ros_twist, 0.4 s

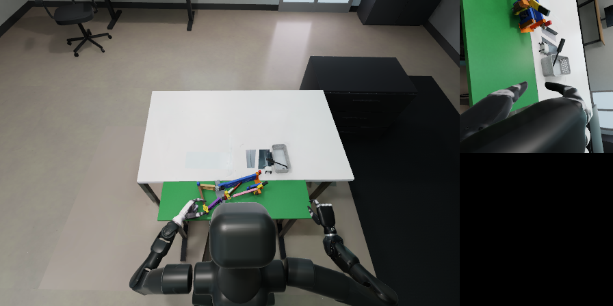R 314 -377 172, 76 39 -52, 61 -14 78, 23, tips 2 91 166, 2 134 185, -10 96 122, -27 101 119, -48 106 117. L 358 145 76, 1 -100 -2, 100 1 1, 55, tips -5 91 166, -4 161 173, 7 110 114, 24 113 115, 42 111 114. Camera -88 40 1249, 56 -3 -83, -4 -100 1

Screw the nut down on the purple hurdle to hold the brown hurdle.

right_twist: {linear: {x: 0.000, y: 0.000, z: 0.000}, angular: {x: 0.00, y: 0.00, z: 0.00}}
right_gripper: {position: 0.026}
right_thumb: {thumb_x: 0.000, thumb_y: 0.000, thumb_z: 0.000}
right_index: {index_x: 0.000, index_y: 0.000, index_z: 0.000}
right_middle: {middle_x: 0.000, middle_y: 0.000, middle_z: 0.000}
right_ring: {ring_x: 0.000, ring_y: 0.000, ring_z: 0.000}
right_little: {little_x: 0.000, little_y: 0.000, little_z: 0.000}
left_twist: {linear: {x: -0.002, y: -0.002, z: -0.002}, angular: {x: 0.01, y: 0.01, z: 0.67}}
left_gripper: {position: 0.061}
left_thumb: {thumb_x: 0.000, thumb_y: 0.000, thumb_z: 0.000}
left_index: {index_x: 0.000, index_y: 0.000, index_z: 0.000}
left_middle: {middle_x: 0.000, middle_y: 0.000, middle_z: 0.000}
left_ring: {ring_x: 0.000, ring_y: 0.000, ring_z: 0.000}
left_little: {little_x: 0.000, little_y: 0.000, little_z: 0.000}
